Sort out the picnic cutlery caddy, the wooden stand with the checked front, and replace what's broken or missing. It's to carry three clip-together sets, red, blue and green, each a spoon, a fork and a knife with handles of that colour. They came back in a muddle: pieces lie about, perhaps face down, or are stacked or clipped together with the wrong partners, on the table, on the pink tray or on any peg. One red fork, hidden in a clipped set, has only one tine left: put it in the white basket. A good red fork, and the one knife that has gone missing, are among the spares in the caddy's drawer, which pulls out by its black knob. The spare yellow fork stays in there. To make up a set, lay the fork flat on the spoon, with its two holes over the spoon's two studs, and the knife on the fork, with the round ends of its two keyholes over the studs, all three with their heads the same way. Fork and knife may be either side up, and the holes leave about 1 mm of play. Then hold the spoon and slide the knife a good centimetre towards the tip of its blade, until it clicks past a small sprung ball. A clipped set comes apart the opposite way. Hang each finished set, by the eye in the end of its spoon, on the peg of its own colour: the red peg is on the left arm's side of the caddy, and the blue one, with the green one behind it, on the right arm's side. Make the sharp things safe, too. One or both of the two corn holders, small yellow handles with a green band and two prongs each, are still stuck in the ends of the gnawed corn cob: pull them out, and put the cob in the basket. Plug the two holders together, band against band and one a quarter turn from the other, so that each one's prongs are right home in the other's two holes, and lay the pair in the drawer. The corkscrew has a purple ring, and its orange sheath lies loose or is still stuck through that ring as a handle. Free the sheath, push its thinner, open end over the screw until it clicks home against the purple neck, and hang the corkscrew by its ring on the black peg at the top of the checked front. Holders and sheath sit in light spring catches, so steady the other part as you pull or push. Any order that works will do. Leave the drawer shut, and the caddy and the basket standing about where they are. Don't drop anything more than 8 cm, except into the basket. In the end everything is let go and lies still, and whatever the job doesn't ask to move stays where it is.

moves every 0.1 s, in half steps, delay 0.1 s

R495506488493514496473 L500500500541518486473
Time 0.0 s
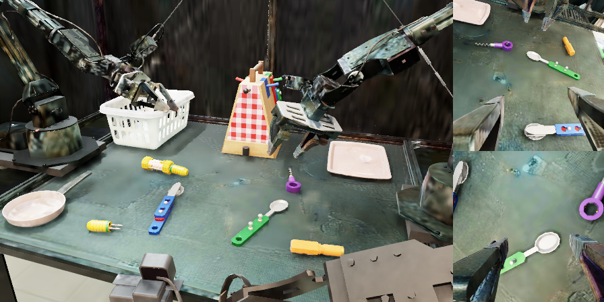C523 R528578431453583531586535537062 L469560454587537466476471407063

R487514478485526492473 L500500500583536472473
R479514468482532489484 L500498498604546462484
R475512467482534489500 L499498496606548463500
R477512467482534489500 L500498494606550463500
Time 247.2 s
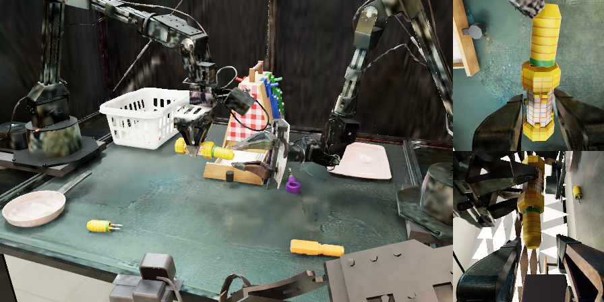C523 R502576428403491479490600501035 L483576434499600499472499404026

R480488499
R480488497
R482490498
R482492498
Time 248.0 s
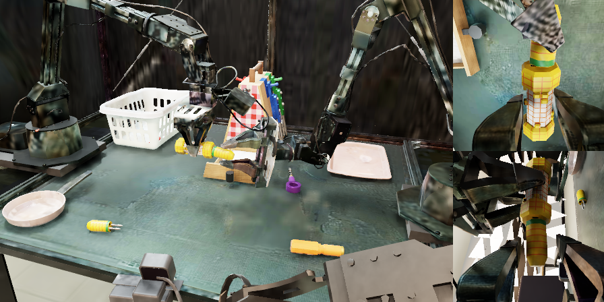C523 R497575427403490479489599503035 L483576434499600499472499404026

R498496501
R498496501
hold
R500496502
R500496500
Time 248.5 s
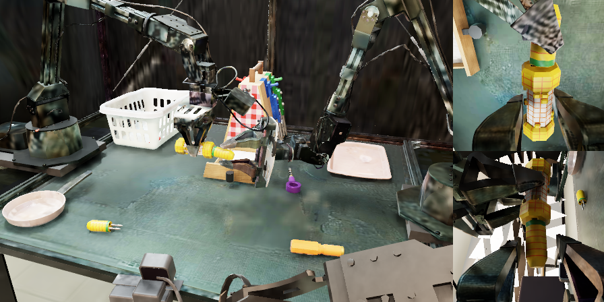C523 R496575427403490479490599503035 L483576434499600499472499404026

R500496500
R500496500
R500496500
hold
R500498500502502500464
R500500500502500500464
R500500500500500500479
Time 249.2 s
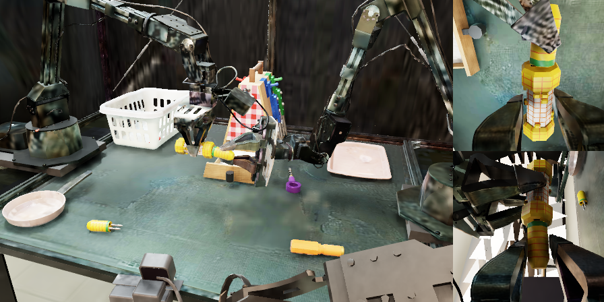C523 R496574427403490480489599503020 L483576434499600499472499404026

R500500500500500500481
R500500500502500500481
R500500500500500500481
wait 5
R512502495
R523502489
R532502487
R536504486 L498502501
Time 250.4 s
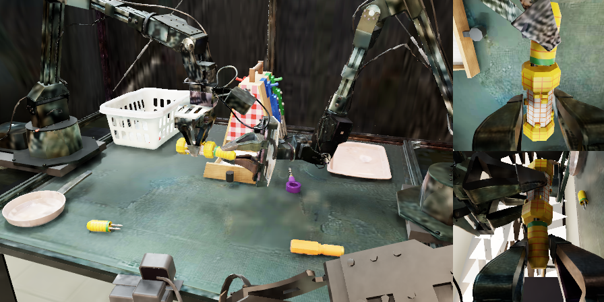C523 R498574426403489480488599503019 L484575434501600498471499404026

R537508485 L491504502
R535510484 L489506501
R527506490 L495504503
R517504496
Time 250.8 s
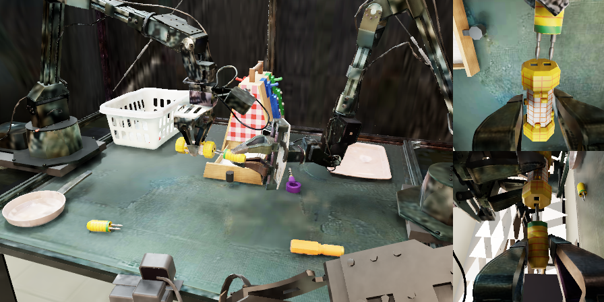C523 R503575424403490479489599503019 L483575434500600499471499404026

R516504500
R519504499
R521504497
R521504499
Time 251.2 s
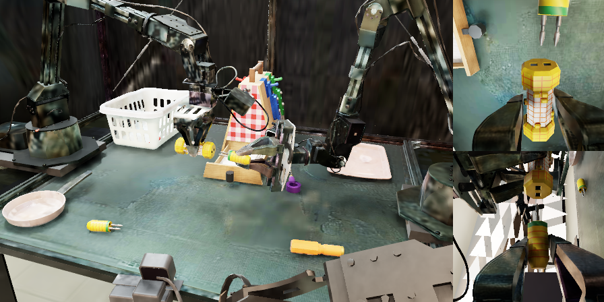C523 R505575422403489479489599503019 L483576434499600499471499404026

R516504502
R512504503
R508504502
R507504504
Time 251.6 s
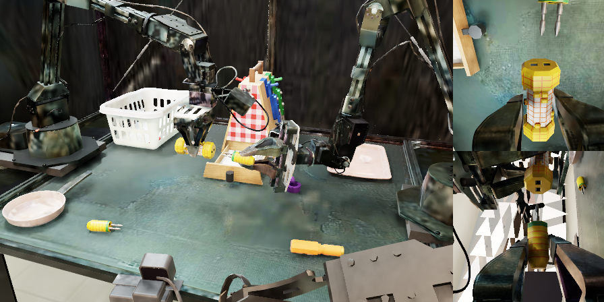C523 R506575422403489479488599503019 L483576434499600499471499404026

R507504504
R507504504
R505502505
hold
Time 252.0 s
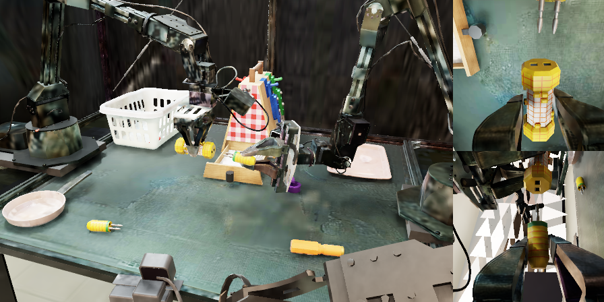C523 R507575422403490479489599503019 L483576434499600499471499404026

hold
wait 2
L487494526500494500490
L475488551500490500490
L469480573498486500490
